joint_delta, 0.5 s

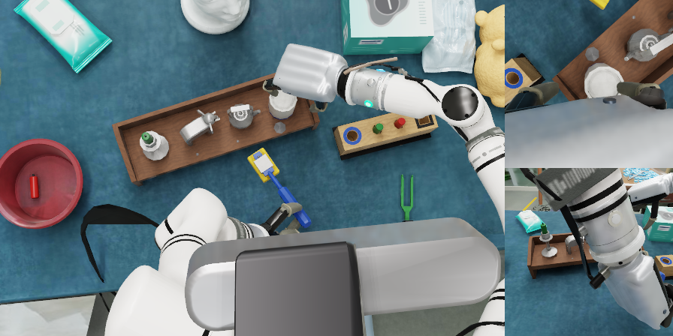R joints 43 -88 68 -57 136 45 98, 471 -121 159, -17 12 -98, 49 87 2, 61, tips -6 59 133, -6 140 139, -13 89 82, -31 89 77, -50 95 73. L joints -145 -88 41 -98 96 48 -276, 275 -106 164, 67 -68 -30, -50 -10 -86, 17, tips -6 74 127, -5 117 135, 6 83 82, 24 84 76, 43 90 74. Camera 210 -16 1111, 15 -2 -99, -12 -99 0

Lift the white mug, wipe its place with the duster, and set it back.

R554484500582513529511506t500500500i500500500 L500500500500500500500483t500500500i500500500r500500500l500500500
